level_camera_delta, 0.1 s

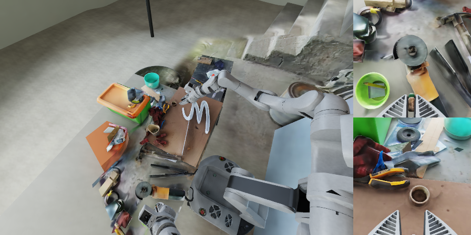R 40 911 704, -55 80 23, 36 -2 93, 32. L -87 798 0, -24 92 31, 52 -15 84, 9. Camera 1007, 0 85 52, 100 0 0

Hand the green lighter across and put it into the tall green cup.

R491500525498506497502 L497506482495495501495
